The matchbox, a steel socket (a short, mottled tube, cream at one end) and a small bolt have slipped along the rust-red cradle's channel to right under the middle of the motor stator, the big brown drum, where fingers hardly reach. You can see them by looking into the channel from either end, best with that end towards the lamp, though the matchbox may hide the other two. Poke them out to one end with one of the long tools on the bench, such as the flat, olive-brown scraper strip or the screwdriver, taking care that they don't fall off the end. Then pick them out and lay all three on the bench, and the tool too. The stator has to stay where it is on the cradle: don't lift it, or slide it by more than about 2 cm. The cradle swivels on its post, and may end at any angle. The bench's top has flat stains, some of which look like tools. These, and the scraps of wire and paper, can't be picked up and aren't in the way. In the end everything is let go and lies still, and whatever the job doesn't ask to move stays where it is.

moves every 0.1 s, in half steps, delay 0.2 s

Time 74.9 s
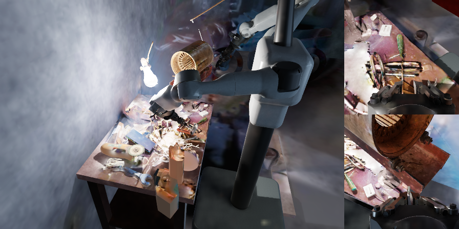C534 R580663625444582495485496599009e686545591 L523713529553574541564497423024e518601439

R456632429493490501492
R456634433495490502492
R461638433493492501492
R464640435494492499492
R470638437494492499492
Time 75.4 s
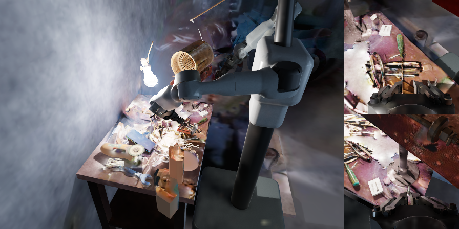C534 R572695612444582491480497598009e676563610 L523713529553574541564497423024e518601439

R476632438494492499492
R491612449495492497492
R500590458496492498492
R504564478
R506546483
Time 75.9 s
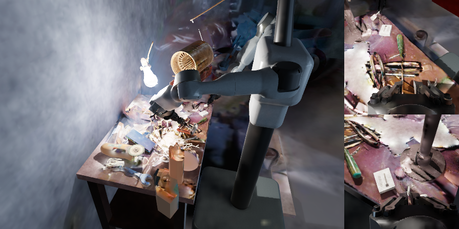C534 R567725601445582485474500597009e660584624 L523713529553574541564497423024e518601439

R502524492497500501514
R499510493497500501514
R498502495498500499511
R498500495
R495500496
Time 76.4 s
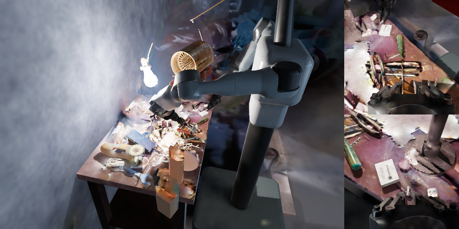C534 R568732599445582484473501596020e656591625 L523713529553574541564497423024e518601439

R495500496
R495500496
R495500496
R495500496
R496500498
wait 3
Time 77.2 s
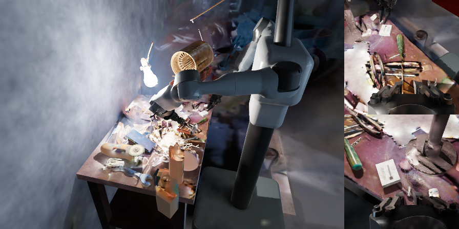C534 R568732599445582484473501596022e656590625 L523713529553574541564497423024e518601439

R502484501
R506470501
R514454507
R521448512
R532438517
R538430518
R532444517
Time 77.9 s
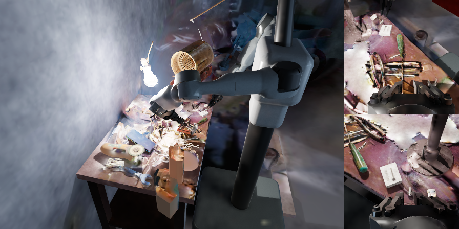C534 R570726598445582483473502596022e660585624 L523713529553574541564497423024e518601439

R522462515
R510480507
R502490505
R499496502
hold
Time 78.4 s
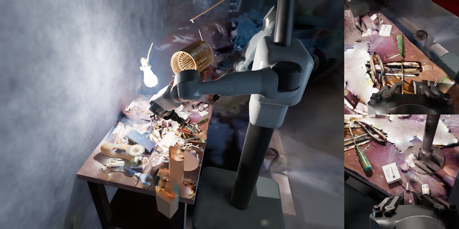C534 R577715601445582483473502596022e667573619 L523713529553574541564497423024e518601439

hold
hold
hold
hold
hold
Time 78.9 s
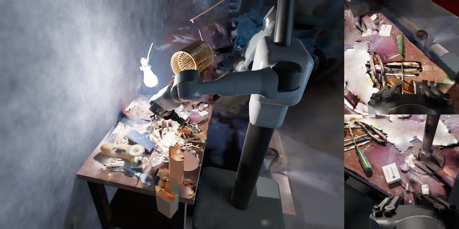C534 R577715601445582483473501596022e667573619 L523713529553574541564497423024e518601439

hold
hold
hold
hold
hold
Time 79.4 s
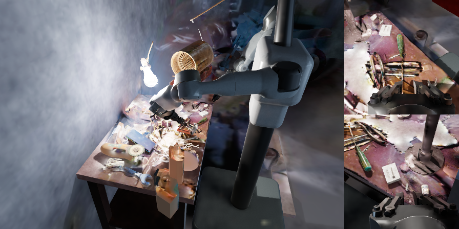C534 R577714601445582484473501596022e667573619 L523713529553574541564497423024e518601439

hold
hold
hold
hold
hold
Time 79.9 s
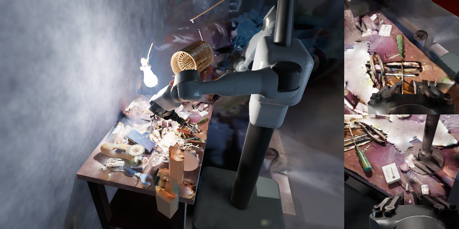C534 R577714601445582484473501596022e667573619 L523713529553574541564497423024e518601439

done
